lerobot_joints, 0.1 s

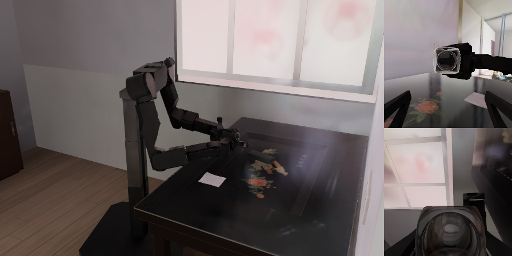R joints -18 11 16 -86 -110 -10 63, 553 -20 182, 19 98 7, -3 7 -100, 59. L joints 10 -22 -20 78 14 -52 32, 510 74 139, 38 -86 33, -91 -40 0, 99. Torso joints 57. Base. Camera 633 -1734 840, -16 93 -34, 98 17 0
{"right_j1.pos": -17.7, "right_j2.pos": 11.5, "right_j3.pos": 16.5, "right_j4.pos": -86.2, "right_j5.pos": -110.3, "right_j6.pos": -10.3, "right_j7.pos": 62.9, "right_grip.pos": 59, "left_j1.pos": 10.4, "left_j2.pos": -21.7, "left_j3.pos": -20.0, "left_j4.pos": 78.4, "left_j5.pos": 13.5, "left_j6.pos": -51.5, "left_j7.pos": 32.2, "left_grip.pos": 99, "t1.pos": 57.4, "forward.pos": 0.0, "left.pos": 0.0, "turn_left.pos": 0.0}

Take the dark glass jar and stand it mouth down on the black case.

{"right_j1.pos": -17.6, "right_j2.pos": 11.5, "right_j3.pos": 16.5, "right_j4.pos": -86.2, "right_j5.pos": -110.3, "right_j6.pos": -10.4, "right_j7.pos": 62.9, "right_grip.pos": 46, "left_j1.pos": 10.7, "left_j2.pos": -21.5, "left_j3.pos": -20.0, "left_j4.pos": 78.6, "left_j5.pos": 13.5, "left_j6.pos": -51.4, "left_j7.pos": 32.2, "left_grip.pos": 100, "t1.pos": 57.4, "forward.pos": 0.0, "left.pos": 0.0, "turn_left.pos": 0.0}
